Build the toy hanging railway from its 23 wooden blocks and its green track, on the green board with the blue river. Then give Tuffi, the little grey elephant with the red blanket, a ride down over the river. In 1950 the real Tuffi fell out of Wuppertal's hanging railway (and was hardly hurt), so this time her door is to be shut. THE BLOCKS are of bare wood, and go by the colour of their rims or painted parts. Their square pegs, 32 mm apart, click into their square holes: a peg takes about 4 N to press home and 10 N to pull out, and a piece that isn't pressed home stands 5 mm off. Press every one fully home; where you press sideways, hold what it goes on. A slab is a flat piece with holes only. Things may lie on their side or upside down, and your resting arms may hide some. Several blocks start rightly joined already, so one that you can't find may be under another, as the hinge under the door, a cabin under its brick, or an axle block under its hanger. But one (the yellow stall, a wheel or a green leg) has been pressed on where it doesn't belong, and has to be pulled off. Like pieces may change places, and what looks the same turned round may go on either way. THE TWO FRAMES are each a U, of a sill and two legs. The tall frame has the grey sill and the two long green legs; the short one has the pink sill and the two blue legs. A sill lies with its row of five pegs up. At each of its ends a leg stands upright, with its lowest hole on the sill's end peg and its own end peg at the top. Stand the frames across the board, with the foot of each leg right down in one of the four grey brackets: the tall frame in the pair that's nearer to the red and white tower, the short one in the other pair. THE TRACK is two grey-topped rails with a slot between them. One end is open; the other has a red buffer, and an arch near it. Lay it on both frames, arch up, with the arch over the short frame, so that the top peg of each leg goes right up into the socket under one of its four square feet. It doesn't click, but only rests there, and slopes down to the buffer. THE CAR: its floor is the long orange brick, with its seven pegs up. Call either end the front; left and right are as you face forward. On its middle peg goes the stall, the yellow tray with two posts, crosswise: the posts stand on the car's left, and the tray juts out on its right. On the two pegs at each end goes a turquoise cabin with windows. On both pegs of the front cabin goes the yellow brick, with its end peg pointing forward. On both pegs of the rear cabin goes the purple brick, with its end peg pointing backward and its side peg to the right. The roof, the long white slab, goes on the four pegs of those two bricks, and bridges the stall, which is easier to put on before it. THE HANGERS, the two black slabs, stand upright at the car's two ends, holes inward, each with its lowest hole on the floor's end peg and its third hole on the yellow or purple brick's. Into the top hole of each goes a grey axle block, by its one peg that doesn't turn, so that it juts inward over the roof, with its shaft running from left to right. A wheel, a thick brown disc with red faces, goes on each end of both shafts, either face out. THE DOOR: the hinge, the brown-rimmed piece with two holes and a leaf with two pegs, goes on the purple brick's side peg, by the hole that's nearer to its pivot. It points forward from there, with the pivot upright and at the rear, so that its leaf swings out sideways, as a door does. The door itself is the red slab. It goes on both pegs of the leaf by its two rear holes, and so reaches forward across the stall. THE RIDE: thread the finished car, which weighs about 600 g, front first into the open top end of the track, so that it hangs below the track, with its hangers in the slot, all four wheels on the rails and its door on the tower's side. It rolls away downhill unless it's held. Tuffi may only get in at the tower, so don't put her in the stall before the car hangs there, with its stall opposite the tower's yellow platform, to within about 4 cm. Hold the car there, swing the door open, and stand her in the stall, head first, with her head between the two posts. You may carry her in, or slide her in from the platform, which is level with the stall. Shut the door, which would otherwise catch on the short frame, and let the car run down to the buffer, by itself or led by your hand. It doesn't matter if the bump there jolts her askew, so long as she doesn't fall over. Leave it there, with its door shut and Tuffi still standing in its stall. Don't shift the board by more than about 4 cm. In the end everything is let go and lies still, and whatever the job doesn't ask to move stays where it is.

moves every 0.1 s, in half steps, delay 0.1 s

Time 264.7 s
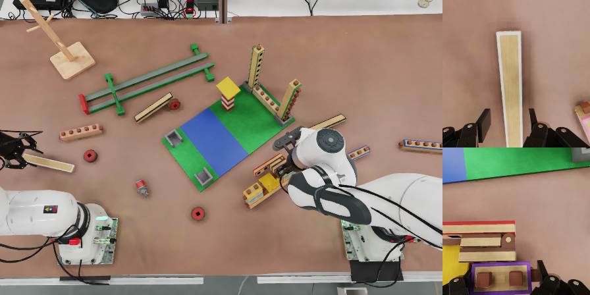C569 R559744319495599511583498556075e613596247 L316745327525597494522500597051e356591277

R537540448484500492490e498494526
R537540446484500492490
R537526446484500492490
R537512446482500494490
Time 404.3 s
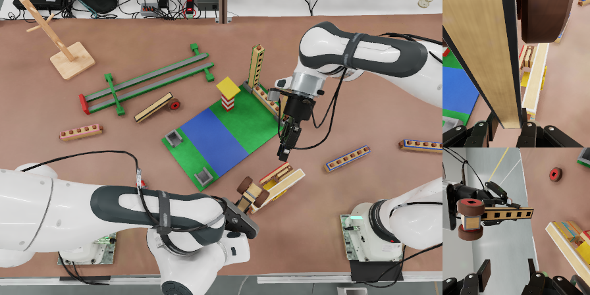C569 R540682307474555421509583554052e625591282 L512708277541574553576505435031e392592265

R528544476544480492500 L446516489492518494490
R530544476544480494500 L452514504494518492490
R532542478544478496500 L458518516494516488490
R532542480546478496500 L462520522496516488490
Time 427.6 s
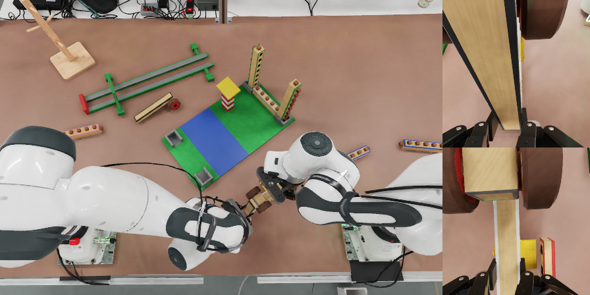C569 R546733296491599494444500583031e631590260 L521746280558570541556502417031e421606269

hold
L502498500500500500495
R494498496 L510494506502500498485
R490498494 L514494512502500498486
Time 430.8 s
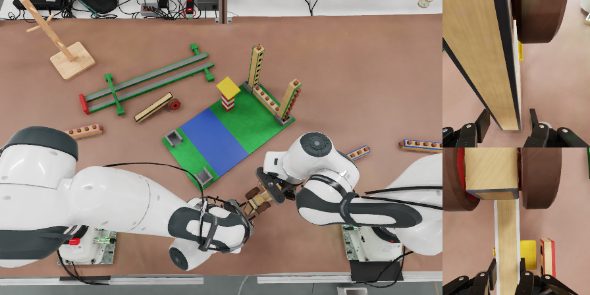C569 R546732297491599494443499582031e631590260 L522746280558571541556502417053e421606269

L494494502
L496494502
L498492502
L498492502
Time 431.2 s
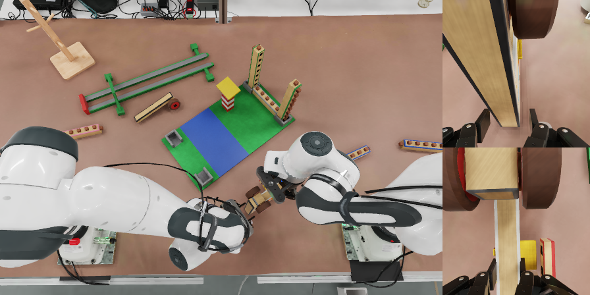C569 R546733297491599495444499583031e631590260 L521747279558571541556503417053e421606269

L498492502
L498492502
L498494502
L498496502
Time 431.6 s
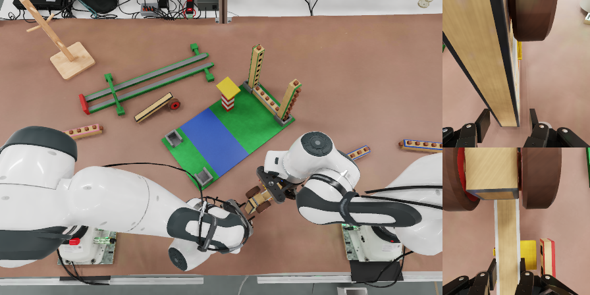C569 R546733297491599495444499583031e631590260 L521746279558571541556502417053e421606269

hold
hold
hold
hold
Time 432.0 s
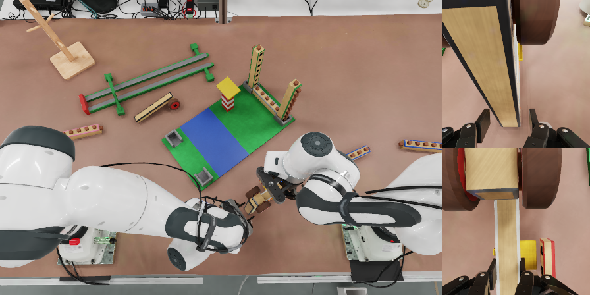C569 R546733297491599495444499583031e631590260 L521746279558570541556502417053e420605269

hold
R500500500
R500500502
R500500502500500500514
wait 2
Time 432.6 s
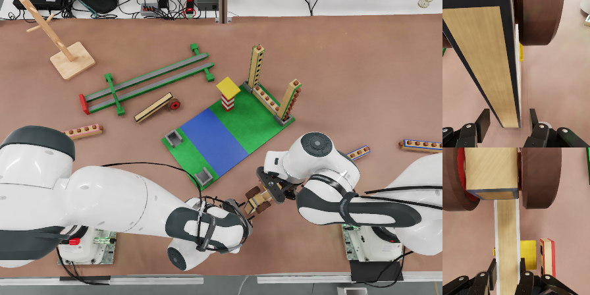C569 R546733297491599495444499583034e631590260 L521746280558570541556502417053e420605269

R500500502500500500493
R502500500500500498485
R502502500500500498487
hold
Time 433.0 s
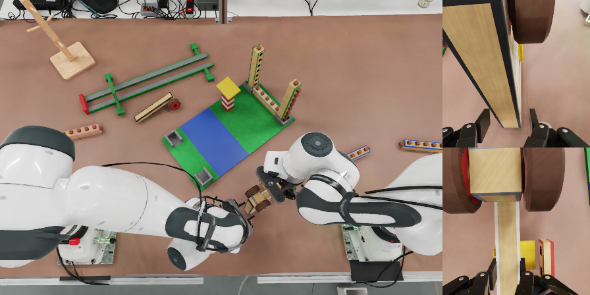C569 R546733297490599495444498583032e631590260 L521746280558570541556502417053e420605269

hold
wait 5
R502502500500500498504
hold
hold
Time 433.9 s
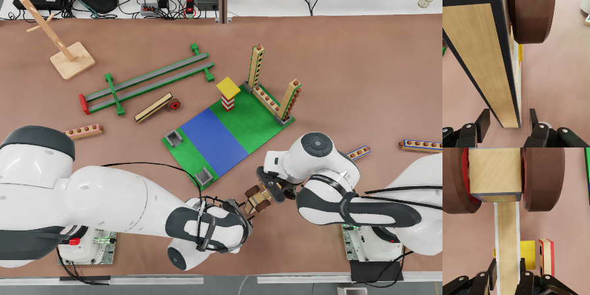C569 R546733297490599495444498583033e631590260 L521746280558570541556502417053e420605269

hold
R502498504
R502498506
R502498504
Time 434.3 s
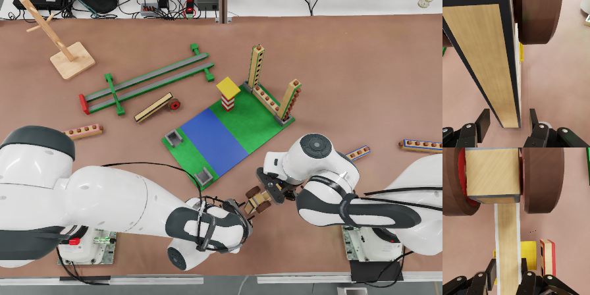C569 R546733297491599495444499583035e630590260 L521746280558570541556502417053e420605269

R502498504
hold
hold
R500498500498500500507
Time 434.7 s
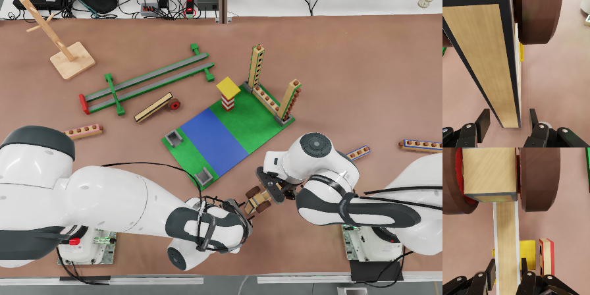C569 R546733297491599495444499583035e630590260 L521746280558570541556502417053e420605269

R502500500498498500507
R500500502500498502506
R500500502
hold
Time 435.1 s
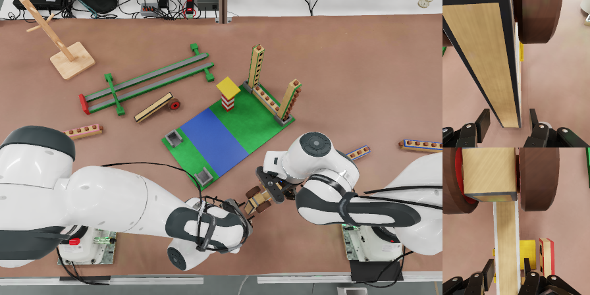C569 R546733297491600495444499583042e630590260 L521746280558570541556502417053e420605269

hold
hold
hold
hold
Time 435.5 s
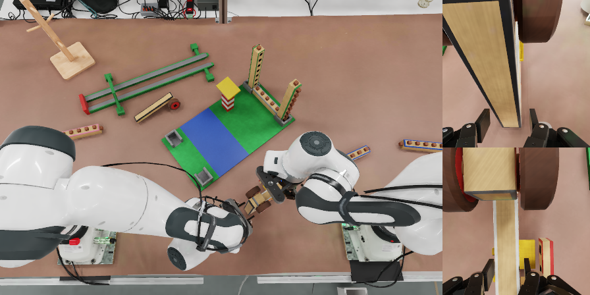C569 R546733297491599495444499583042e630590260 L521746280558571541556502417053e420605269

hold
R500500498500502500510
R500500498500502500510
R500500498500502500509
hold
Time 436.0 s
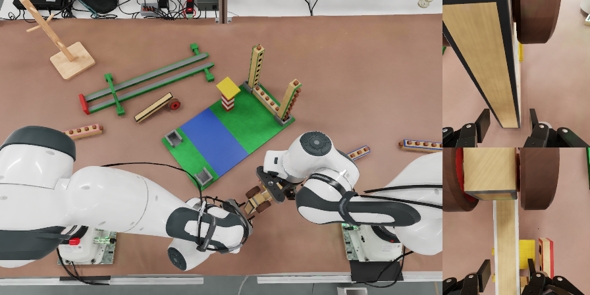C569 R546733297491599495443499582052e630590260 L521746280558570541556502417053e421606269

hold
hold
hold
hold
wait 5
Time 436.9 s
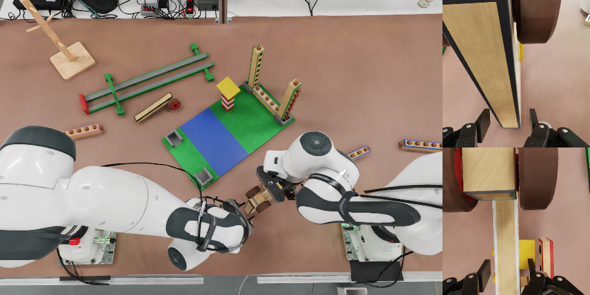C569 R546733297491599495444499583052e630590260 L521746280558570541556502417053e421606269

hold
R500494500 L492488494
R502490500 L482478488
R502484500 L468464488
R502478500 L452450492500498502500
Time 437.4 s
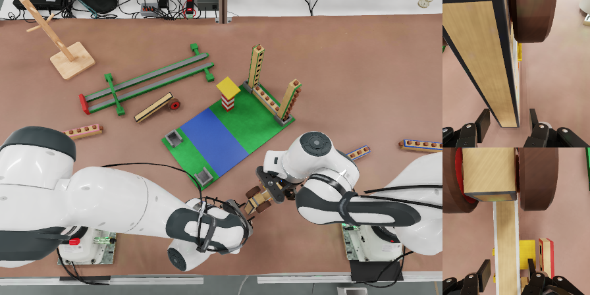C569 R546733297491599495444499583052e631590260 L521746279558570541555502417053e420605268

R504472502 L432438511502498504500
R504466502 L418432529502496508500
R504462502 L411438555504496512500
R506460500 L411448573502496514500
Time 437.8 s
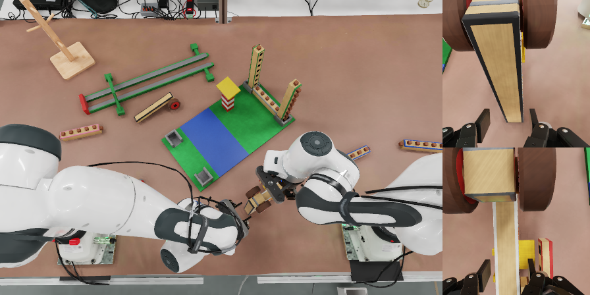C569 R546732297491599495444499583052e631590260 L517741280558570541555503417053e415602268

R506462500 L423462569500496514500
R506462500 L427472577500496514500
R506460500 L431478579500496516500
R506462500 L439482567500498514500
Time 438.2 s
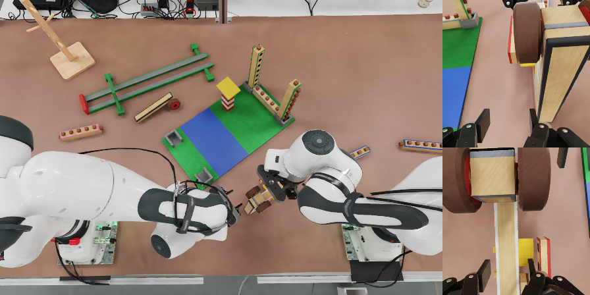C569 R546729298491599495444499583052e634591257 L508736292554572544557508418053e407597271

R516444508496508500500 L439484569500498514500
R528426518494516498500 L439482573500498514500
R530422522494518498500 L443482563500500512500
R538432530494526498500 L441482567500500512500
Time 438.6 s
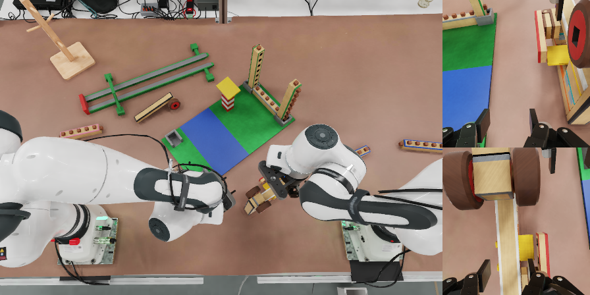C569 R547725298491599494448501585052e637591255 L503736302549574546558512419053e405596273

R546450538492532498500 L439482571500500514500
R546468536492532496500 L443482561500502512500
R552484541490534496500 L439480565498502512500
R554494541490538494500 L437480567498502512500
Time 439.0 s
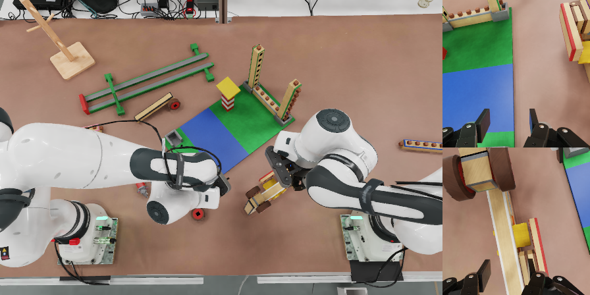C569 R551719303490599491461504592052e642592250 L497736314544576547558516420053e402596276

R550496535490534494500 L441480557498502512500
R552498533490536494500 L437480561498504512500
R552500533490538494500 L435482561496504512500
R548500528490534494500 L439482553496502512500
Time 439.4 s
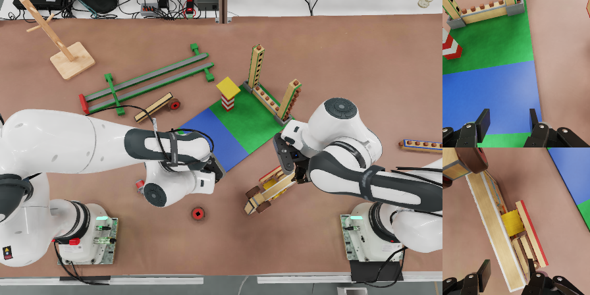C569 R557720308490599488478509597052e640592250 L491736324539579547557519420053e400595279

R550502529490536494500 L435482557496502512500
R552504529488538494500 L433482557496502512500
R546504526488534496500 L440482547494502512500
R548506526488536496500 L435482549492500512500
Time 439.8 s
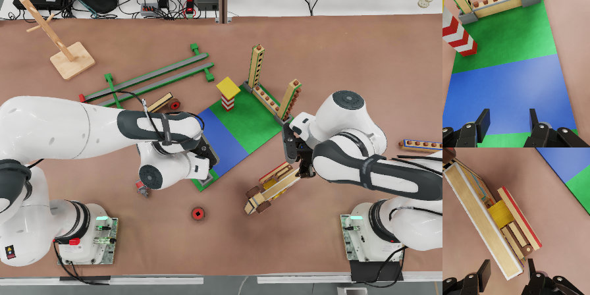C569 R562722313490599486497514599052e639592250 L483735335535581547555523420053e398595282

R548510526488538494500 L433482553492500512500
R542510522488534494500 L440482545494500510500
R544512524486534494500 L436484547492500510500
R544516524484536494500 L432484547492500512500
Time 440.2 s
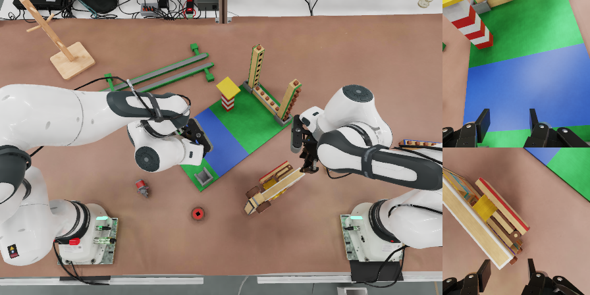C569 R568723317489598484515517597052e638592250 L475735345529584546554526420053e396595285

R538516522484534494500 L440484539492502510500
R540518522484536494500 L434484543492502510500
R540520524484538494500 L432482547492502510500
R536516520484534496500 L440482539492502508500
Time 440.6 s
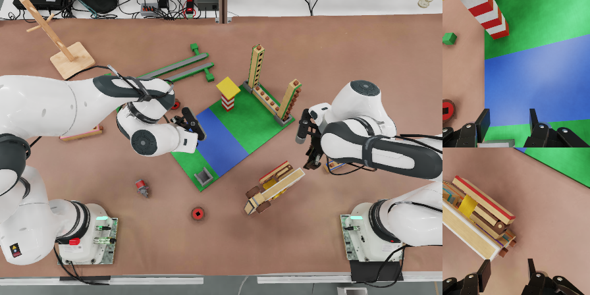C569 R573726320488598482533521592052e636592252 L467735354522587544552528419053e394595287

R538516522484534496500 L434482541492502508500
R538516522484538496500 L430482541490502508500
R534516520486534496500 L438482533490502506500
R536516520484536494500 L432480537490502506500
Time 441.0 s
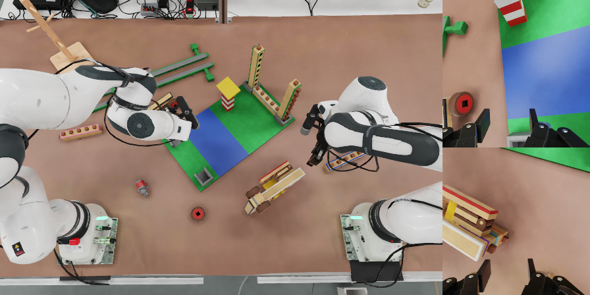C569 R578728323486597479549525583052e634591255 L458736363516589542550529418053e392594289

R538516520484536494500 L428478539490502506500
R534512520486532496500 L434478531492502504500
R536512520484534496500 L428478533492504504500
R536510520484538496500 L424478533490504504500
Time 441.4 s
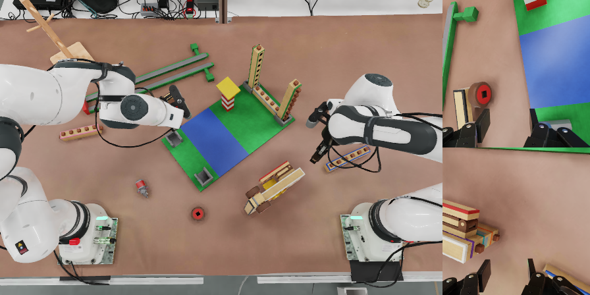C569 R583730326485596476564528572052e632590258 L449735371511592538548528417053e389594290

R532508518486534496500 L432478527492504504500
R532506518484534498500 L426478525490504506500
R532506518484536498500 L422478525490504506500
R530504516484532498500 L432478519490504506500
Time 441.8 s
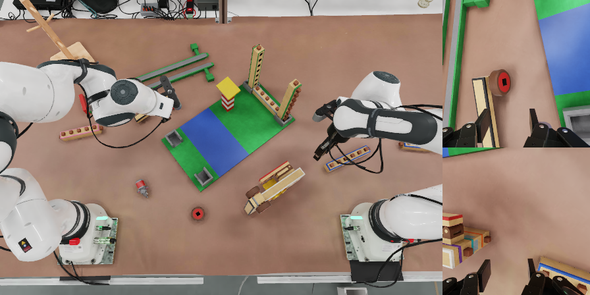C569 R588732328482595474577530556052e631590261 L437734379508594534545527415053e387594291

R532504514482534498500 L426476519490504504500
R532502514482536498500 L420476519488504504500
R526500512482532498500 L428476515488506502500
R528500514482534498500 L422472515488506502500
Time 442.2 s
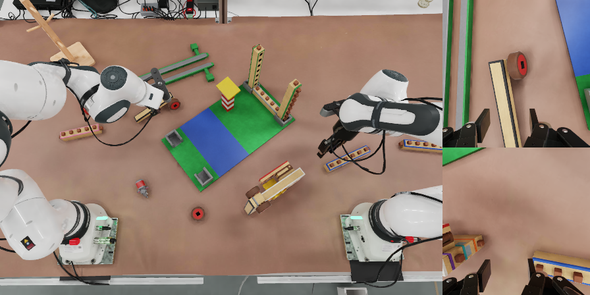C569 R593733330479594473586531542052e631590263 L427734384505595529543525413053e384593291

R528498514482536498500 L420470517488506502500
R524498514482532500500 L430472513488506500500
R524496514482534500500 L424472513488506500500
R526496514480536500500 L418472513488506498500
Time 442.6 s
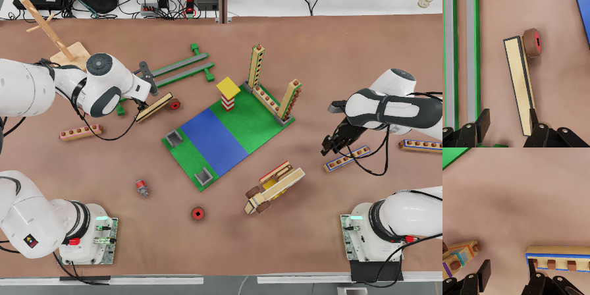C569 R597734331477593472592531525052e630590265 L416732387502597524541521411053e381593290

R522496514482532500500 L426474509488506498500
R524496514482534500500 L420474507488506496500
R524496514480536500500 L418474503488506496500
R522494512482532502500 L428474501490506494500
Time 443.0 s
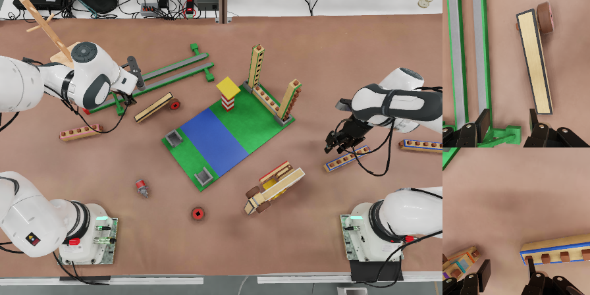C569 R600735332473592470595530506052e630590267 L404731390501598518538517409053e379592290

R522494510482532502500 L424474497490506494500
R522494510480534502500 L420474493490508492500
R520494510482530502500 L430474491490506492500
R522494510482532502500 L426474485492508488500
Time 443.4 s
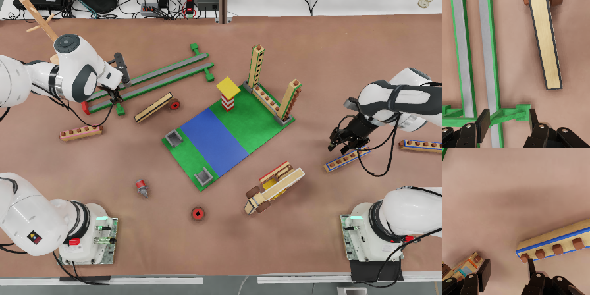C569 R604735333469590470595529488052e631590269 L391730391500599513536512407053e376592290

R522494510480534502500 L424474479492508486500
R520492508482532502500 L434476477494508486500
R520492508480532502500 L430478471494506486500
R520492506480534502500 L430478465494508486500
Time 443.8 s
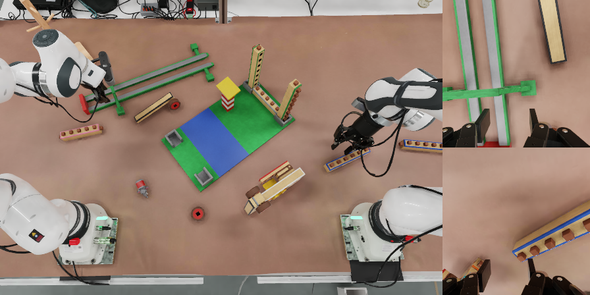C569 R607735334465588469592526470052e631589270 L379729390502600509533508406053e372592289

R518492506482530504500 L442482465496508486500
R518494506482532504500 L440484457496508484500
R520496504480534504500 L439486449498506484500
R518496502480530504500 L451488449498506484500
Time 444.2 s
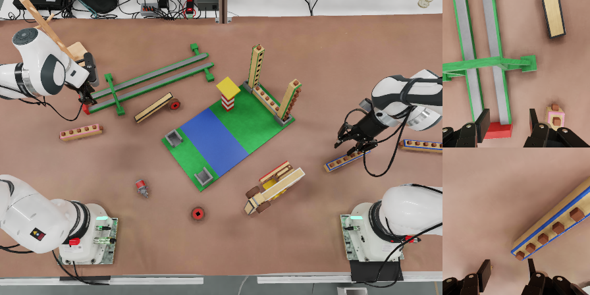C569 R609735334460587470586523454052e631589271 L367728387503600505531504405053e369591287

R516498500480532504500 L451492439500506484500e469492448
R516498500478534504500 L451494433500508484500e469492444
R514498500480530504500 L459494438500506484500
R514500496480530504500 L461496432502506484500
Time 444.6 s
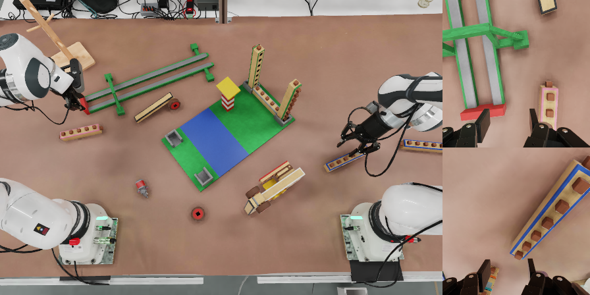C569 R611735334456584470577518438052e632589273 L356730380506600502529501404053e366591284

R512502494480532504500 L469498426504506486500
R510504492480530506500 L479498432506506486500
R510508486478534506500 L477508426506506488500
R508512480478536506500 L475516428508506488500
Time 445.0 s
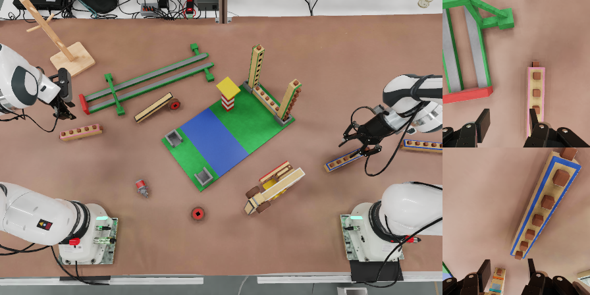C569 R613736333451582471566513426052e633589275 L348732371509600500527498404053e363590280

R506510482482528506500 L481514444508506490500
R504514478480528506500 L486522452508506492500
R502516480482528506500 L494524464508504494500
R500516484484524504500 L500520474508504494500
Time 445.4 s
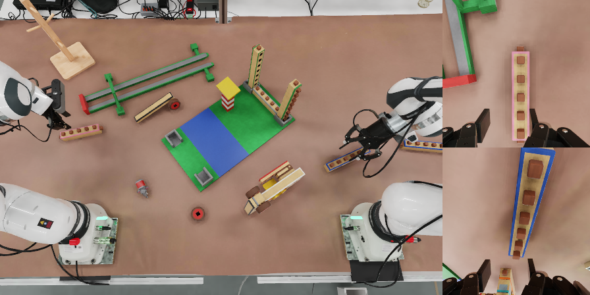C569 R613738331445579472553507416052e634590277 L344736363511599500525497403053e361590278

R498520484486520504500 L504524482508502494500
R496524486488516502500 L506526490508502494500
R496526488490514502500 L506530494506500494500
R498522490494510502500 L506526496504500496500
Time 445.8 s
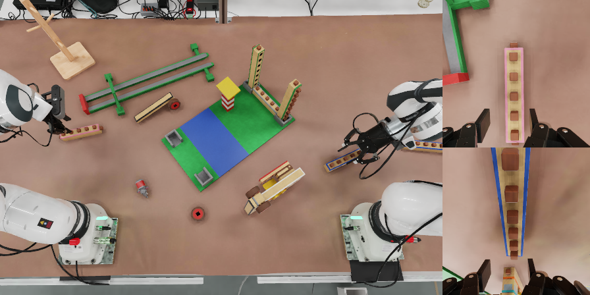C569 R612741329442576473544502410052e634590280 L343739361512599502525499403053e361590278

R496520492496506502500 L504524498
R494518494 L504520500
R492518494 L504518500
R490520494 L504518500
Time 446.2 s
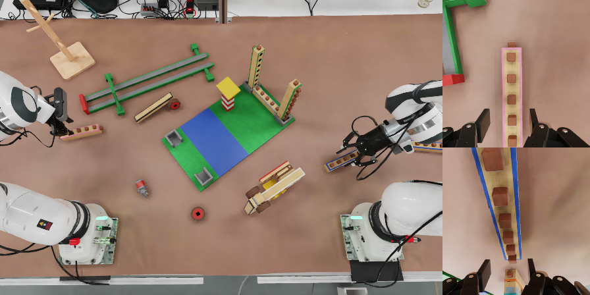C569 R611743327440575473540500408052e635590283 L344742360512599501525498403053e362591282

R488520492 L502518500
R490516494502494500500 L502514500
R494512494502494500500 L500510500
R496508496502494502500 L500506500
